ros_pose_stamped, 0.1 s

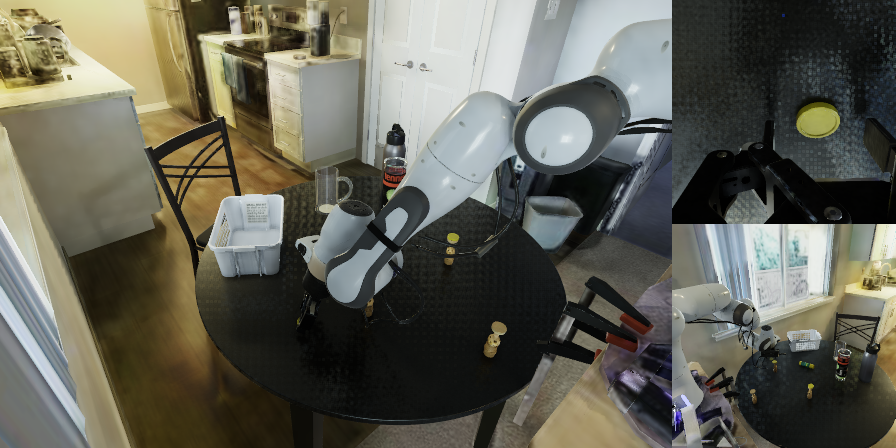R 648 330 14, 23 25 -94, -74 68 0, 69. Camera 90 678 722, 65 -52 -55, -63 -78 1
pose: {position: {x: 0.6476, y: 0.3302, z: 0.0145}, orientation: {x: -0.396, y: 0.902, z: 0.068, w: 0.159}}
gripper: {position: 0.0692}

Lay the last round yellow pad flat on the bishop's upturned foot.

pose: {position: {x: 0.6478, y: 0.3297, z: 0.0154}, orientation: {x: -0.395, y: 0.902, z: 0.068, w: 0.161}}
gripper: {position: 0.0645}
